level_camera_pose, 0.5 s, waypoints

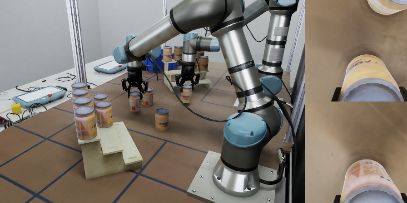R 198 506 1274, 0 100 0, 97 0 26, 64. L -90 503 1164, 0 100 0, 96 0 -26, 64. Camera 593, 0 41 91, 100 0 0
R550626568500600500597500526064 L478626541500600500596500474064

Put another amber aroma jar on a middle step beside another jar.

R549608576500600500589500546024 L475607515500600500578500437025
